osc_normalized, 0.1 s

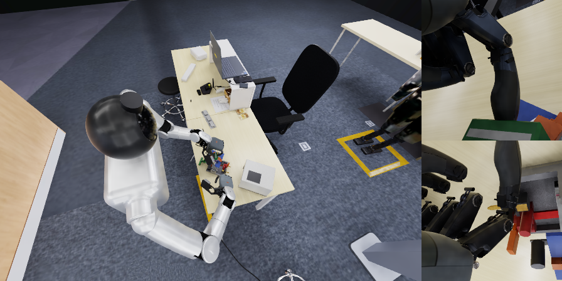R 322 -159 71, -31 13 -94, 40 92 0, 38, tips 22 90 51, 6 152 133, -22 87 78, -43 102 82, -63 120 75. L 390 20 118, -2 -8 -100, -93 37 -1, 18, tips 20 -60 63, 14 -129 133, -18 -101 59, -38 -117 63, -56 -130 67. Camera 177 -462 1081, 19 52 -83, 94 -34 0

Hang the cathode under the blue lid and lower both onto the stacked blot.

[0.000, 0.000, 0.000, 0.000, 0.000, 0.000, 0.22, 0.000, 0.000, 0.000, 0.000, 0.000, 0.000, 0.000, 0.000, 0.000, 0.000, 0.000, 0.000, 0.000, 0.000, 0.000, -0.001, -0.007, -0.002, 0.000, 0.000, 0.000, 1.00, 0.000, 0.000, 0.000, 0.000, 0.000, 0.000, 0.000, 0.000, 0.000, 0.000, 0.000, 0.000, 0.000, 0.000, 0.000]
